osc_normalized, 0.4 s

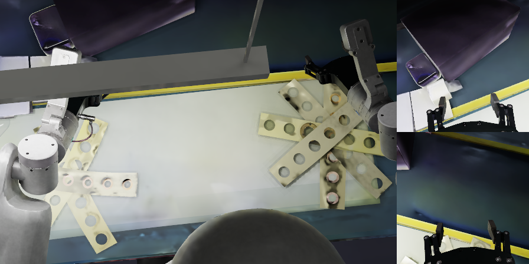R 457 -236 160, 77 18 -61, 30 -95 9, 71. L 449 246 158, 76 -17 -63, -27 -96 -6, 71. Camera 113 51 1118, 21 -2 -98, -9 -100 0

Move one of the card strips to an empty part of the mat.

[-0.064, -0.081, -0.073, -0.166, 0.082, 0.404, -1.00, -0.130, 0.137, -0.076, 0.139, 0.113, -0.334, -1.00]
